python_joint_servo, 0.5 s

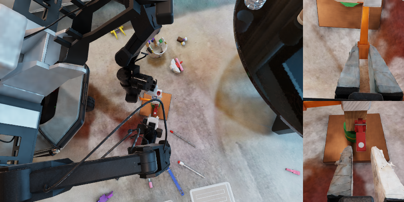R joints 12 147 -72 -67 53 -56, 306 -70 83, 20 91 -37, 97 -23 -2, 22. L joints -47 134 -66 -37 37 -13, 236 13 124, 21 -7 -98, -16 -99 4, 15. Camera 298 -308 987, 0 33 -94, 100 0 0
right.servo_j([0.211, 2.557, -1.256, -1.167, 0.919, -0.979])
right.gripper.move(0.022)
left.servo_j([-0.818, 2.347, -1.157, -0.639, 0.654, -0.233])
left.gripper.move(0.015)

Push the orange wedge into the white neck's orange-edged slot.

right.gripper.move(0.021)
left.servo_j([-0.819, 2.344, -1.162, -0.615, 0.650, -0.234])
left.gripper.move(0.000)
